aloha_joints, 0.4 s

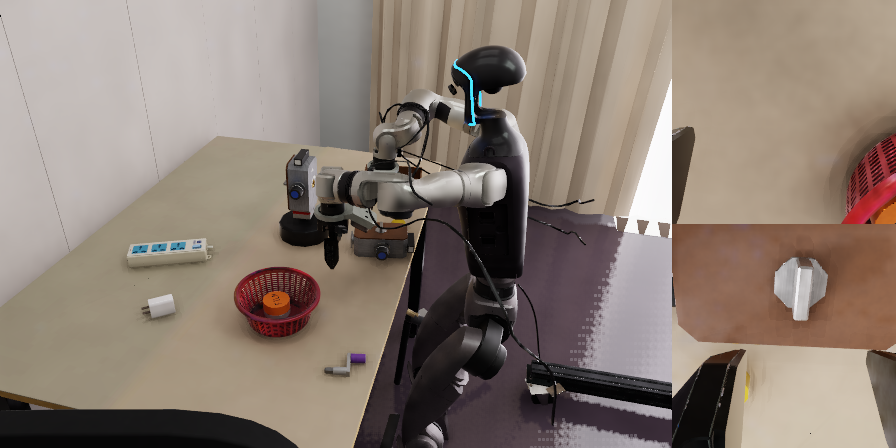R joints -106 -29 80 -13 30 73 69, 236 3 117, 0 -3 -100, 94 33 -1, 45. L joints -94 69 -90 20 0 -56 -71, 277 204 97, -1 -1 -100, -30 96 0, 81. Camera -97 1120 756, 32 -80 -51, -93 -37 0
[-1.643, 1.203, -1.566, 0.342, 0.008, -0.974, -1.239, 0.99, -1.857, -0.503, 1.401, -0.234, 0.532, 1.274, 1.212, 0.55]

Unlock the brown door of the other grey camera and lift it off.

[-1.643, 1.203, -1.566, 0.342, 0.008, -0.974, -1.239, 1.00, -1.837, -0.437, 1.368, -0.189, 0.546, 1.327, 1.193, 0.54]
